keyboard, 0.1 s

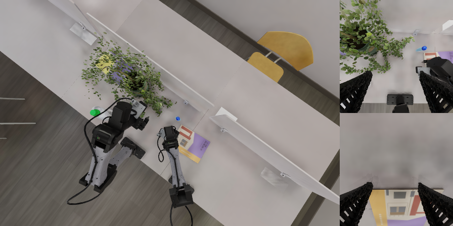R 6 931 -114, -1 100 5, 51 -4 86, 93. L -157 642 46, 28 89 37, 81 -1 -58, 94. Camera 957, 0 100 7, 100 0 0

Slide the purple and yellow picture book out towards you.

-
